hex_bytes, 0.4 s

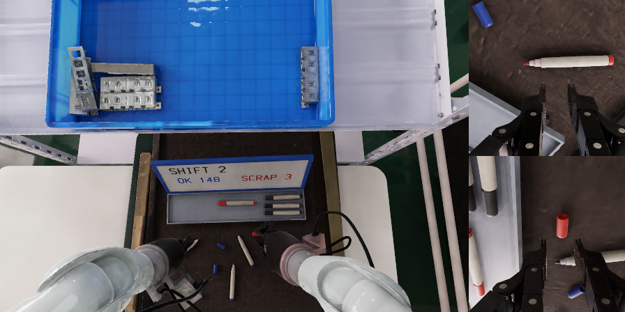R 28 796 -35, -28 95 17, 9 21 -97, 23. L -168 771 -63, 6 100 5, -80 7 -59, 18. Camera 871, -4 97 22, 100 5 0

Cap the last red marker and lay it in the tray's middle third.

800800800800800800C0B7F68228287A8817472D1C
